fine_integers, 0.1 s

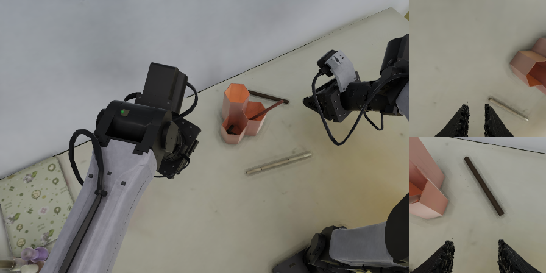R 304 -388 131, 62 26 -74, 27 -96 -10, 38. L 314 -65 156, 13 -28 -95, 48 -82 31, 15. Camera 104 -2 700, 37 -19 -91, -46 -89 0
30417,-38769,13137,-27434,-3300,-10262,3775,31438,-6455,15635,27312,7349,817,1527

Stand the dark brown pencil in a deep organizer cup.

31198,-40014,12035,-27595,-5812,-9160,4107,29076,-2772,17306,26996,7100,1085,1500
